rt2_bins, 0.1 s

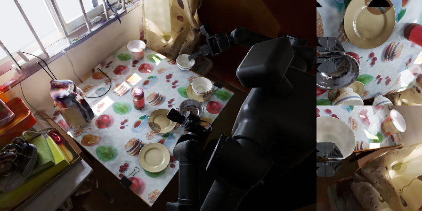R 472 -401 67, 64 3 -77, -23 -95 -23, 7. L 290 -20 51, 40 -50 -77, -7 -85 51, 10. Camera 70 529 996, 32 -46 -82, -82 -57 0

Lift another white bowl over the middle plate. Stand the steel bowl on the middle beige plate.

0 128 127 130 128 127 128 255 128 127 130 128 127 128 255
